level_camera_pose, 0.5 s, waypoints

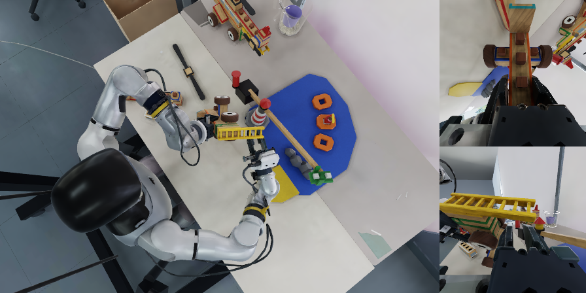R 92 704 179, -25 -19 95, 95 11 28, 16. L -15 744 215, 52 73 45, 2 -54 84, 31. Camera 900, 0 98 19, 100 0 0
R523676295475481595595511528016 L496686304552573545502446584031

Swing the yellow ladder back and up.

R523674297475479595596510527016 L496686304552573545502446584000
